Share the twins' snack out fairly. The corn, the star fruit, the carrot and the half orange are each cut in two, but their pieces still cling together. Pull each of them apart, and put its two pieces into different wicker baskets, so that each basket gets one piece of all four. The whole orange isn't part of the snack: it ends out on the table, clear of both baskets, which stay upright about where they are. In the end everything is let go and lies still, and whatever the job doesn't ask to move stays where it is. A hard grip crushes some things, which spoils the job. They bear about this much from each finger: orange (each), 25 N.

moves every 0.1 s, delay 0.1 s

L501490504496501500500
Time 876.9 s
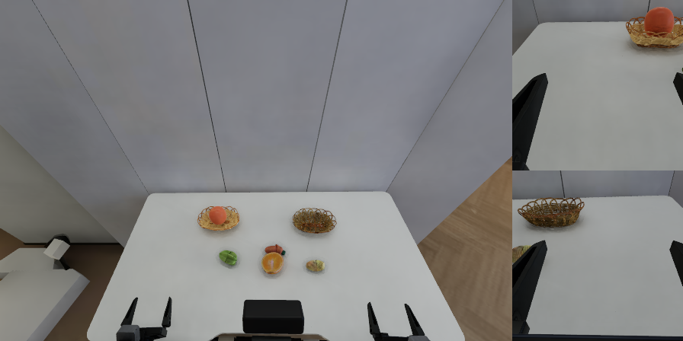C546 R589680294504497600600502496098 L420682298496502600600502504097

L502480508493502500500
L506461521485504500500
L509451532479506500500
L510452549475505501500
L512457561473505501500
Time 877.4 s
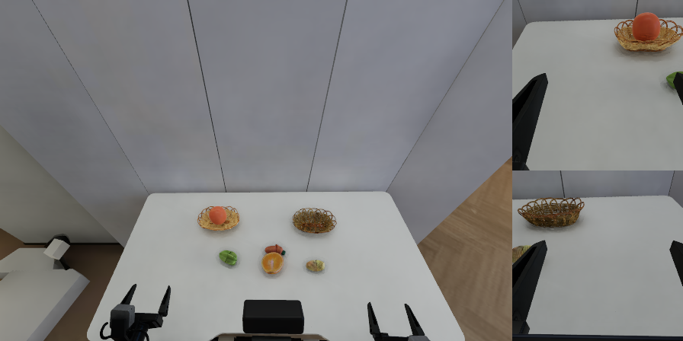C546 R589680294504497600600502496098 L422664305501519598600501499097

L522468574473509502500
L523475585472507502500
L526491592472507503500
L529502597472507503500
L532518599473507503500
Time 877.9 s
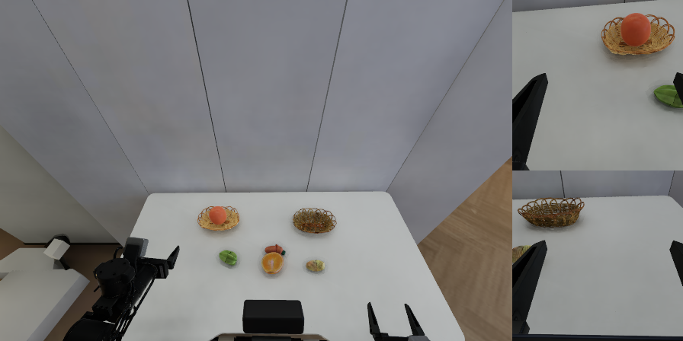C546 R589680294504497600600502496098 L430652331509547588599501489097

L534530599474507503500
L536545594474507504500
L537555589475506504500
L537565580477506504500
L536572571478506504500
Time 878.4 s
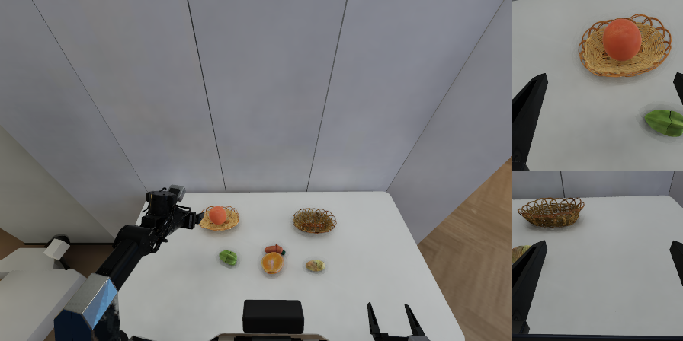C546 R589680294504497600600502496098 L441660361514568572598500481097

L531571557481505504500
L526566545484504504500
L518548529488502503500
L512532518492501502500
L505516510497501502500
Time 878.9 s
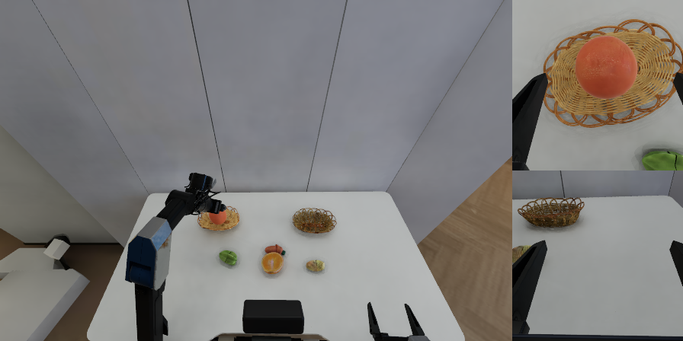C546 R589680294504497600600502496098 L454685383514584552597499475097

L502508505
L501504501
L501502501
hold
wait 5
L499502500500496500500
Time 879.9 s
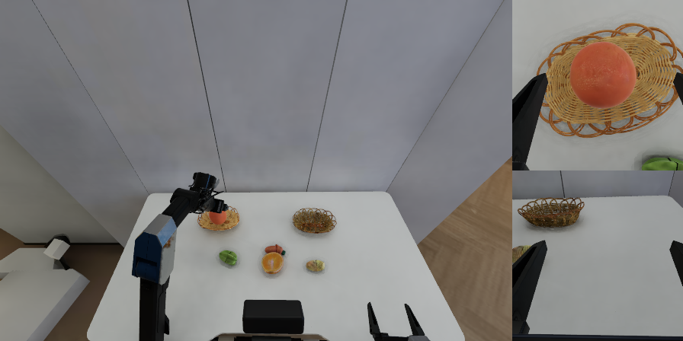C546 R589680294504497600600502496098 L454686384514585551597500474097

L499503500500493500500
L499507500500487499500
L499511500500481499500
L500524500500485500500
L501534501499491500500
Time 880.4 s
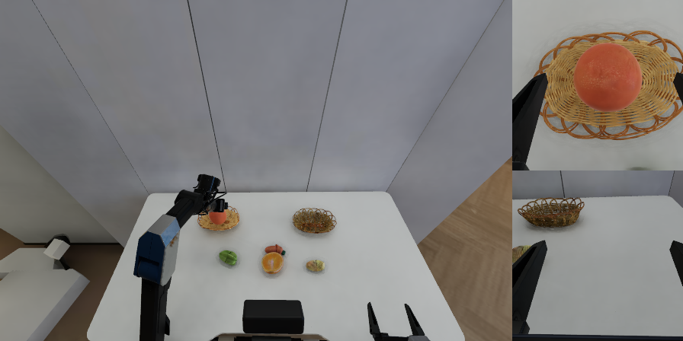C546 R589680294504497600600502496098 L454690385503583555600499497097

L500538499498495500500
L499535500
L500524499
L499516499
L499507500500500500494
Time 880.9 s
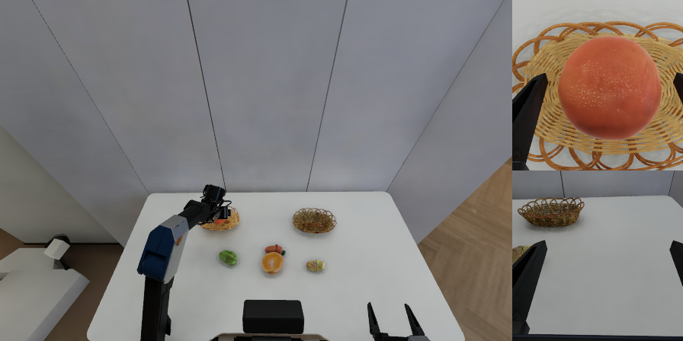C546 R589680294504497600600502496098 L454703385500584554600499501097

L500503500500500500494
L500501500500499500488
L500501500500499500488
L500501500499500500488
L500501500499500500488
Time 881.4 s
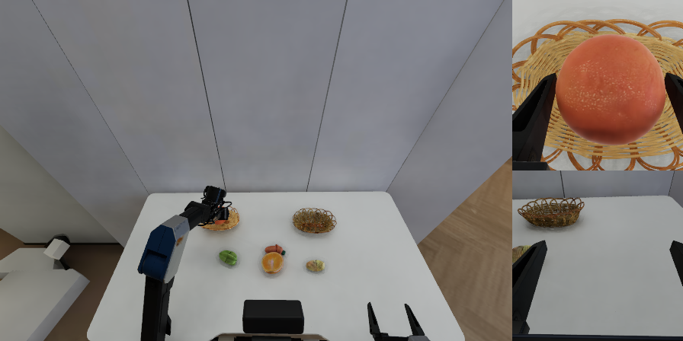C546 R589680294504497600600502496098 L454704385500584554600499501079

L499501500500500500488
L499500500500500500488
L499499500500500500488
L500499500500500500488
L499499500500500500488
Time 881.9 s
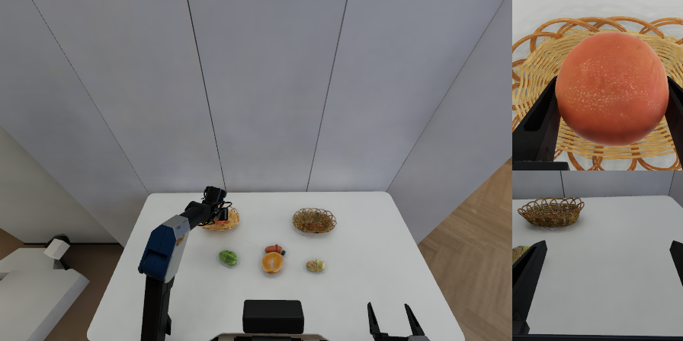C546 R589680294504497600600502496098 L453705385499585553600500501068

L499499500500500500488
L500500500500500500494
L500500500500500500494
L500500500500500500494
L500500500500500500504
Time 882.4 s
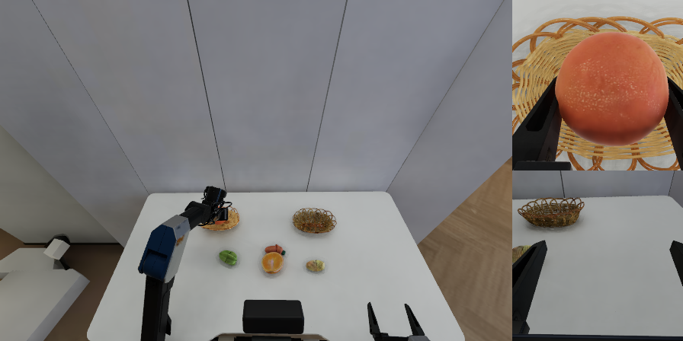C546 R589680294504497600600502496098 L453705385499585553600500501067

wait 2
L500493500
L500486500
L500464501
L501443503
L502453506505500498500
L502477505505500498500
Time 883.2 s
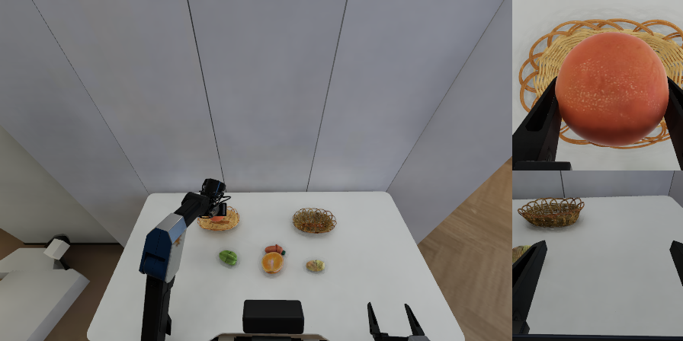C546 R589680294504497600600502496098 L453693384499586551600501501067

L501495501
L501498501
L501496502
L500495502
L500496502
L501496501
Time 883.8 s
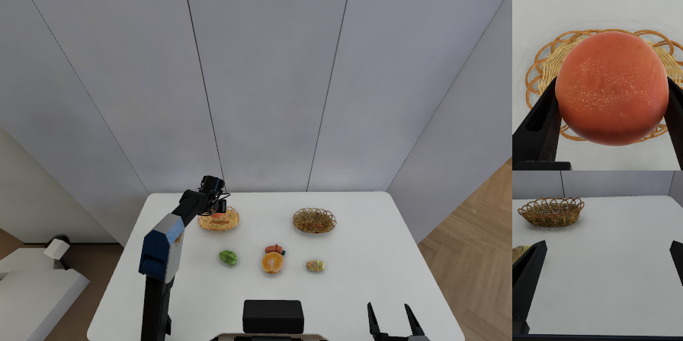C546 R589680294504497600600502496098 L453691384499585552600500501067

L500497500
L500498500
hold
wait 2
R498495505499498500492 L492500494
R495490510498497499492 L484501489
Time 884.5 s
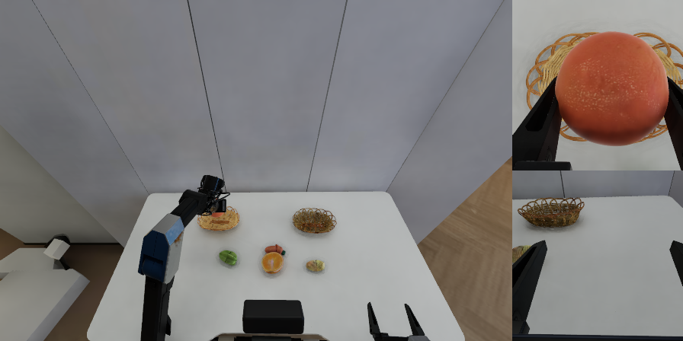C546 R588679294504496600600502496095 L453690384500585553600499501067

R489483521495494499500 L467500476
R487478529493492499500 L454500467
R487480537492492498500 L447497462
R482484540492490498500 L447497461
R482492542492491498500 L451500464
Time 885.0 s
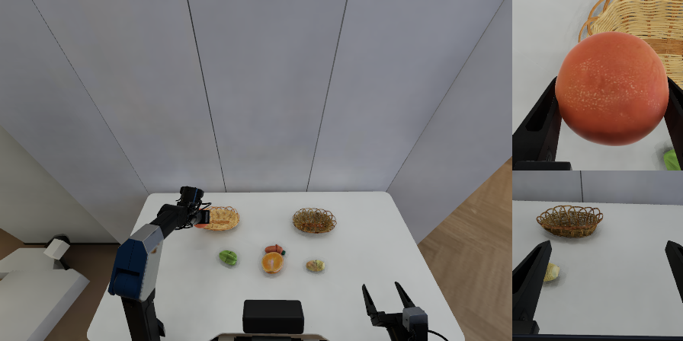C546 R582669308491505599600501509091 L434692370501585552600500500067

R480495543493491498500 L454505466
R481503543493492498500 L463514472
R479506543493491498500 L471522478
R479512542493492499500 L483527486
R479515541494492499500 L489530491
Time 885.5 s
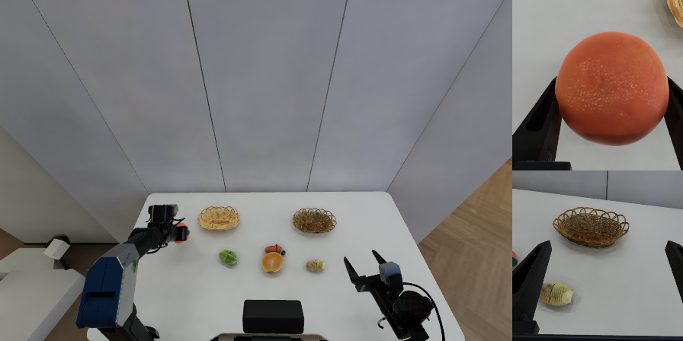C546 R573668328478515596597500522091 L418699359500584553600499501067

R480518535494493499500 L495528495
R483518531495494499500 L498528496
R487513522497495499500 L499521498
R492509514498497499500 L499515498
R496505506 L499509499498500500526
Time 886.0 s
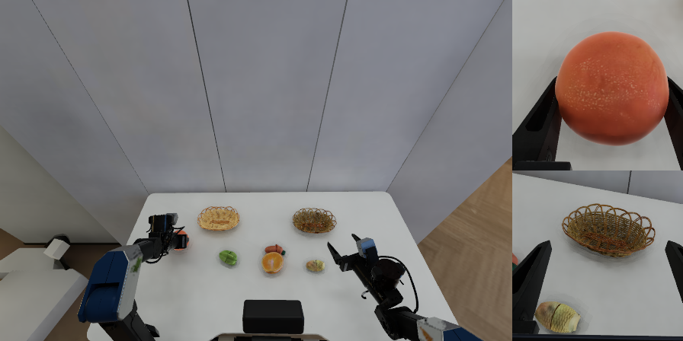C546 R567676341470522593595500531091 L417708358500584554600499501067

R497500502 L499506499498500500526
R498499501 L499505498498499500516
L499506497
L500506497
L500506497
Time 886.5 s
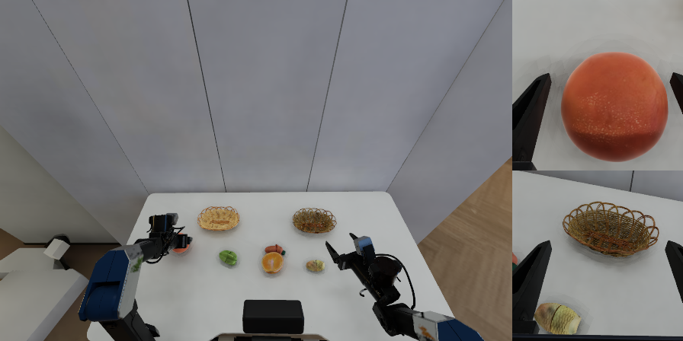C546 R566676342469523592595500531091 L417708358500584554600499501092

L500505497
L500503498
L500502499
hold
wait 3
R494501499499498499480 L500489498
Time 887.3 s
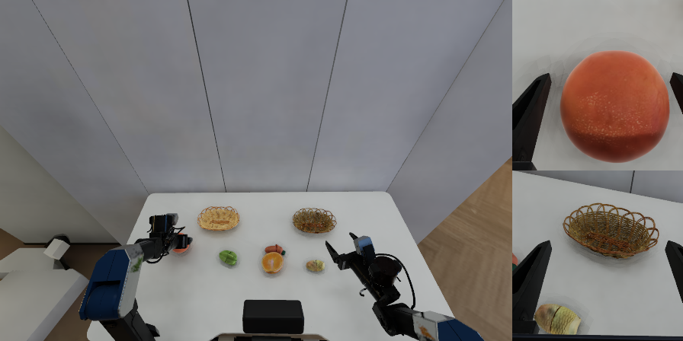C546 R566676342469522592595500532091 L417709358500584554600499501092

R487502499498496498480 L500478496
R475506499497493497489 L507463496503508499500
R466508498496491497500 L514454495505516498500
R461511498495490496500 L517464495506520497494
R459511498495489495500 L518477496506522497494
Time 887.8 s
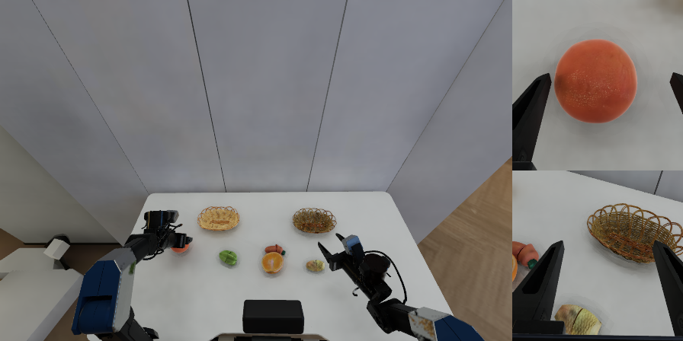C546 R553677341459527587590498544071 L423696355513584553598497482090

R459511498495488495500 L518490495504522497488
R459510498494489495500 L518495495503522496488
R460510498494489495500 L518498496503522496488
R459509498495489495500 L517499497503521496493
R460511498495489495500 L518501496503521496500
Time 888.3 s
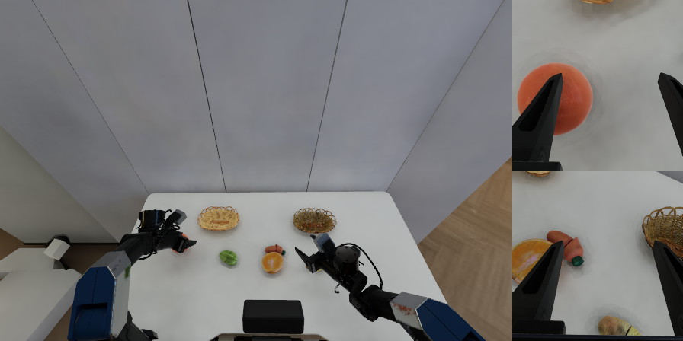C546 R535681341446536576580495559071 L432694352537579548584493447073

R460511497495489495500 L518501496503522497500
R460511498495489495500 L518501496502522497500
R459510497495489496500 L519501497502522496500
R460510498495489496500 L520502497502522496500
R460511498495489495500 L520502497502522496500
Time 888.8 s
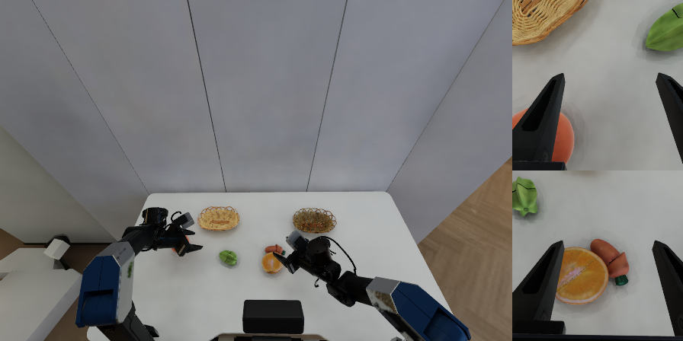C546 R515685340436546562567495574071 L441693349558574533556493418071

R460511498495489495500 L521502496502523496500
R460510497495489495500 L521503496502523497500
R460510498495489495500 L521503496501523497500
R460510498495489495500 L522502496501524496500
R460511498495489495500 L522503497501524496500
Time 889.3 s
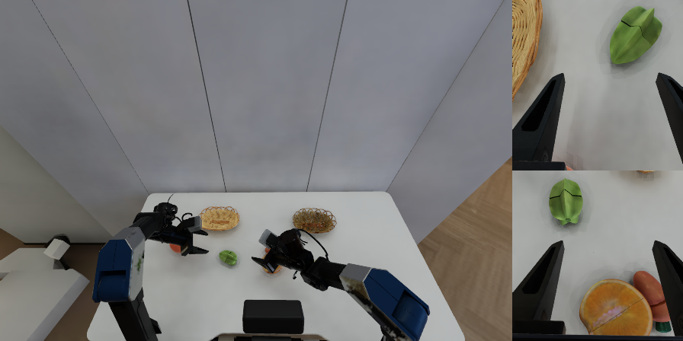C546 R496689339429555545551496586071 L451693346572569510518496402071

R460511498495489495500 L522504497501523496500
R464510499496491496500 L520504497501521497500
R468509499496492496500 L518504497501518497500
R478507499497494497500 L513503499500513498500
R485505500498496498500 L509503500500508499500
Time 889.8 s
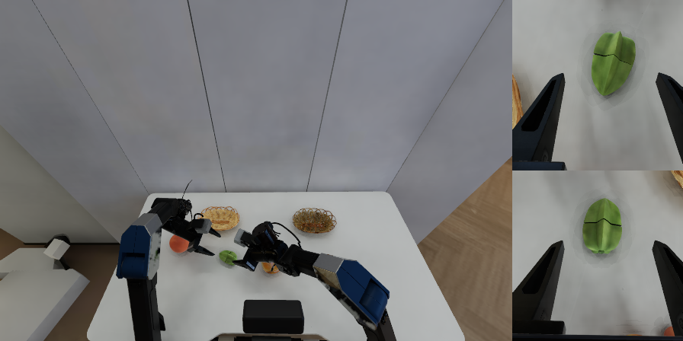C546 R477692338427562528535499594071 L460694344575565484480499402071

R494504500 L505502500500504499500
L503500500
R501502499
R502502499
hold
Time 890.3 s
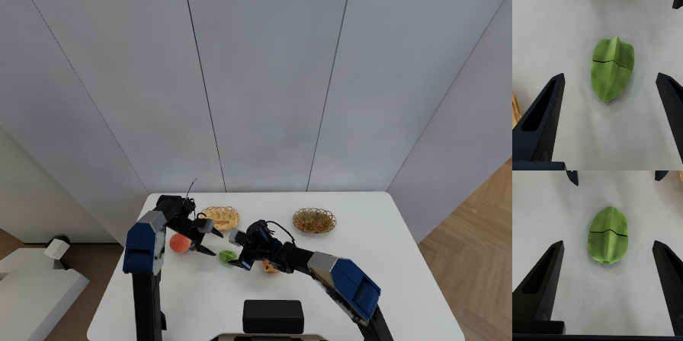C546 R475693338427563526533500594071 L461694344574564482477499403071

hold
hold
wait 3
R499505501 L501505499
R498510502500501500500 L503509499
R496520502500502500500 L505517497
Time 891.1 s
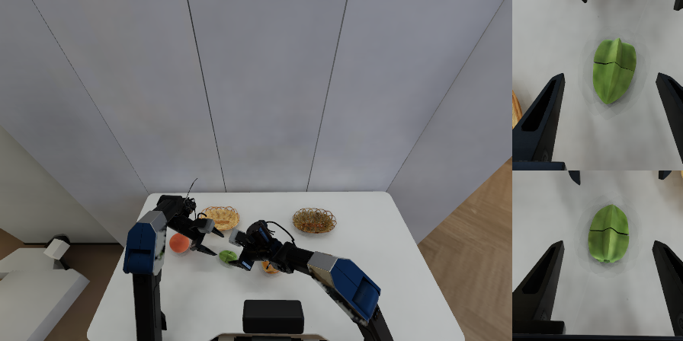C546 R475694338427564526533500594071 L462695344575564482476501403071

R494528503500503500500 L507522496
R493533502500503499500 L507525494
R493534503500503499500 L507526494
R493530502 L507524495
R494526502499503500500 L506522495
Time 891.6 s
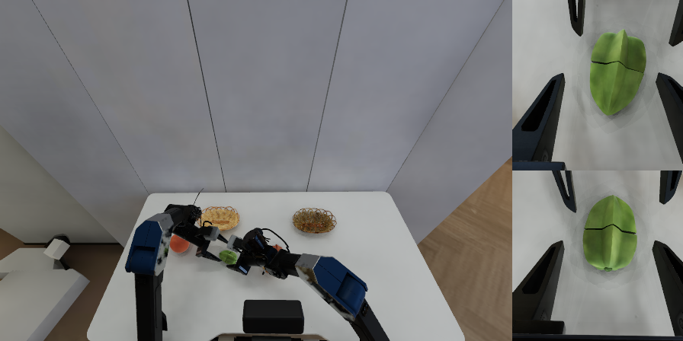C546 R472706339428563528536499593071 L465705343575564482476501403071

R496518502 L504516496
R497512501 L503511497
R499505501500501500468 L501505499500500500464
R499501501501501500468 L500502499500500500464
R500500501501501500481 L500501500500500500478
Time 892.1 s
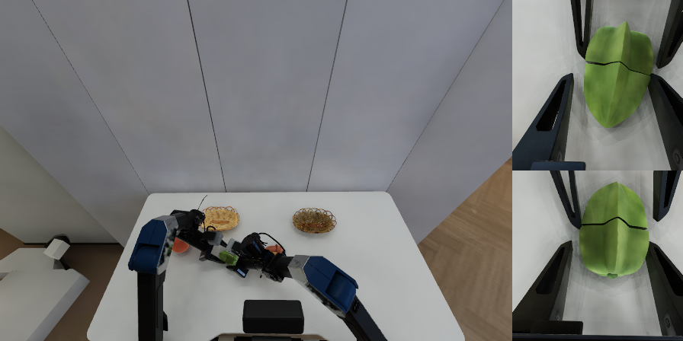C546 R471713340430564531539499592046 L466711342574564482476500403045

R498500498500500501493 L500501501500500500491
R498500499500500501493 L500501501500500500491
R498500498499500501493 L500501500500500500491
R498500498
R498500498
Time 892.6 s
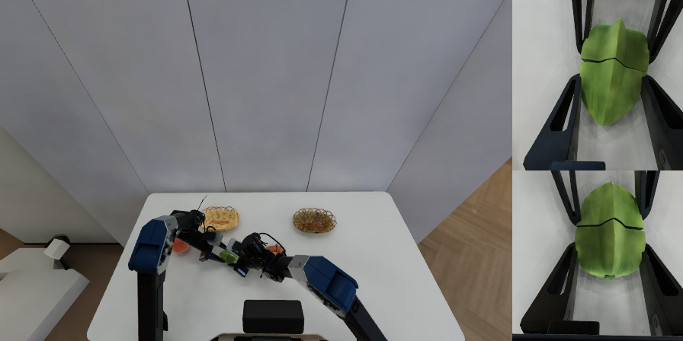C546 R471713340430564531540499592046 L466711342574564482476500403044

R498500499
R498500499
R499500498
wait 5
R500500498500499500460 L498500501
R502500498 L497500502
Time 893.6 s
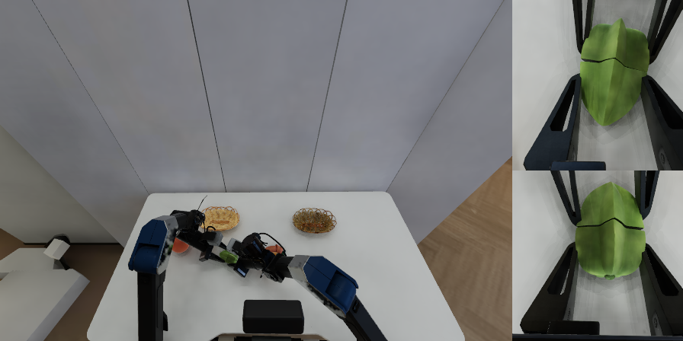C546 R471713340429564531540500592046 L466711342574564481476500403044

R504500497 L495501502
R507500496 L493501503
R511488495 L490488505
R514477494 L487475508
R518459495500501497490 L482457513502497501490
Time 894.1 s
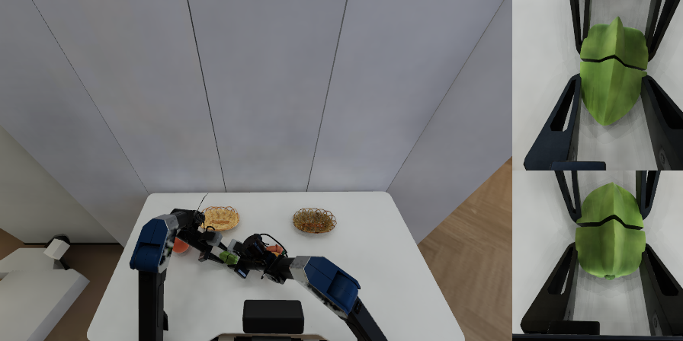C546 R472711338428563529538502592045 L466709341575563478473498404044

R517446500502502498490 L483445510
R512459506503502500490 L490462505
R508479509503502501490 L495483503
R508498509502503499490 L497495500
R509505509501503497490 L498497498
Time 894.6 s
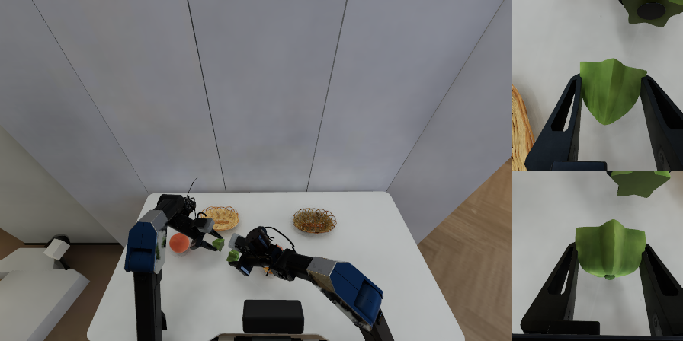C546 R475695334427563527536502593045 L461694345575564482475501403043

R508502509501503498490 L498498498
R507500510502503499490 L498498498
R506499507501503499490 L498498499
R504500504 L498498500
R501500502
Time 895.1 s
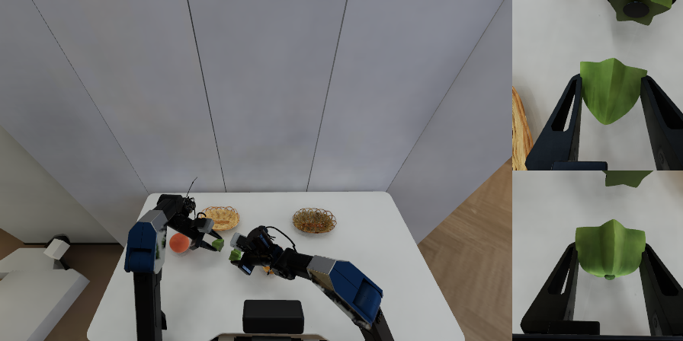C546 R477696336429564529538501592045 L461694345575564481476500403043

hold
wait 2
R509499506500502499490 L501500504499497501490
R518500512499503498490 L502500509499494502490
R536499525498507497490 L504499518500489504490
R548497533497509496490 L506497525501485505490
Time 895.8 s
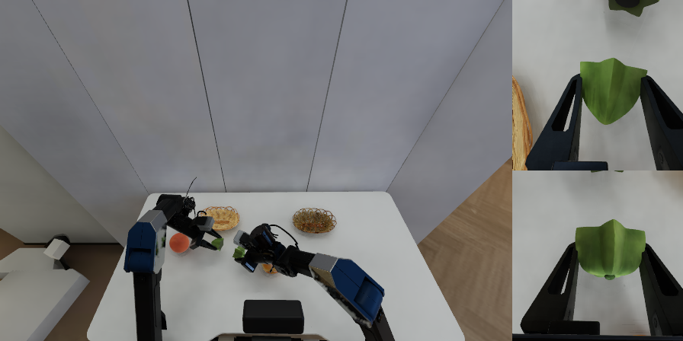C546 R483697341433567532543500590045 L460695349574566487486496401043

R555496537496511496490 L507496528502484505490
R555496538496511496490 L509496527502484506490
R555495538497511495490 L509496526501484506490
R555494539497511496490 L509496526501485505490
R554495538497511496490 L509496527501485505490
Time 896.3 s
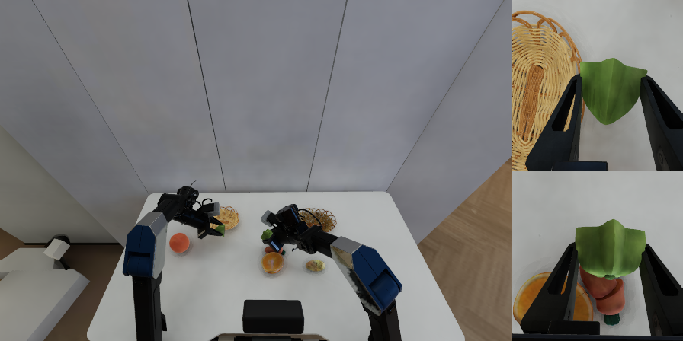C546 R508697357444574538558501582045 L462694361568573507516495401043

R555496539497511496490 L509497528501484505490
R555497538496511496490 L510497528500484505490
R555499539496511495490 L510499528500484506490
R549504536497509496490 L511506529500485506490
R544510532497509497490 L511511528500485505490
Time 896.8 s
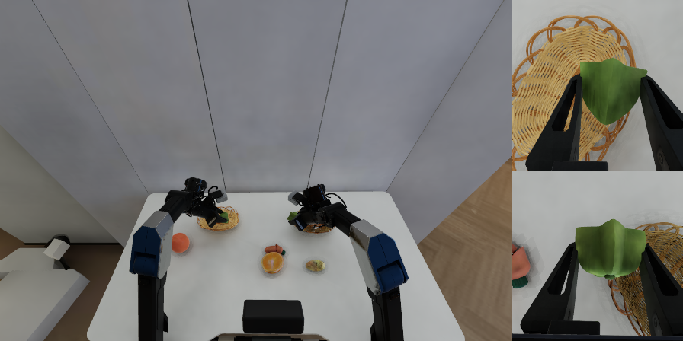C546 R535694375458580543571500570045 L464693375554580526547497412043

R530523521498506498490 L510521521499489504490
R517530512499503498490 L509528514499493502490
R506530503 L506529507499497501490
R502527501 L504526500
R500518500 L503518498
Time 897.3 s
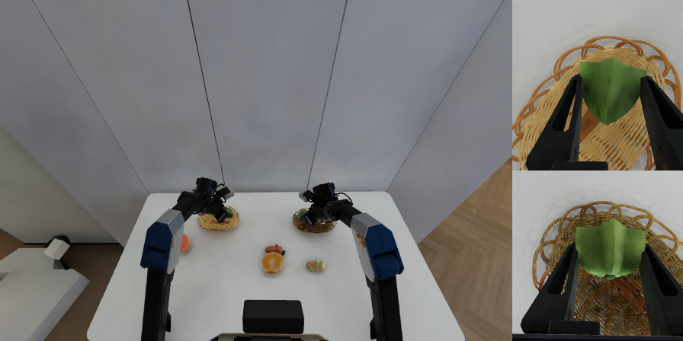C546 R546706382464583543576500565045 L466702384545582535561500420043

R500511500 L504512498
R500505500500500500514 L504506499500501500514
R500502501500500500513 L504503499500501500514
R500500501500500500511 L504502499500501500509
L504502499
